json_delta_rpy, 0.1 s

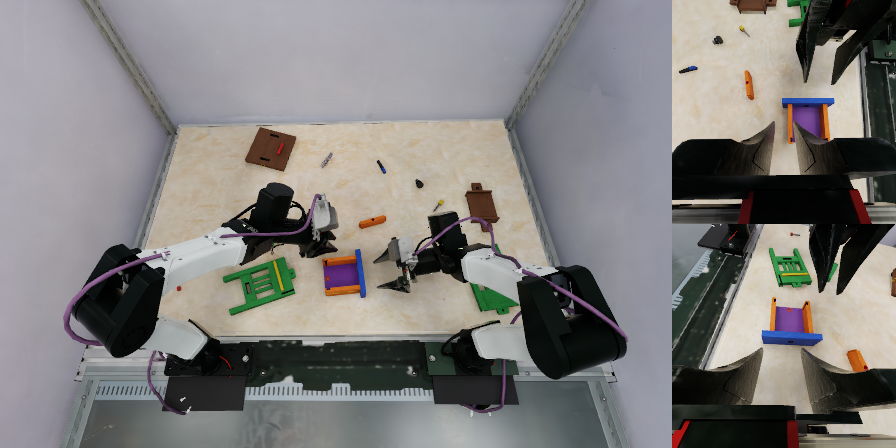R 187 -102 73, -6 95 -32, 99 10 11, 59. L 253 9 114, 12 -88 -46, -99 -12 -2, 29. Camera -108 -19 862, 48 3 -88, 0 -100 -3

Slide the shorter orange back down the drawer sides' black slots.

{"right": {"position": {"x": -0.3, "y": -0.2, "z": 0.5}}, "left": {"position": {"x": 9.2, "y": -9.3, "z": 1.1}, "rotation": {"roll": 1.6, "pitch": 0.3, "yaw": 0.7}, "grip": 0.32}}
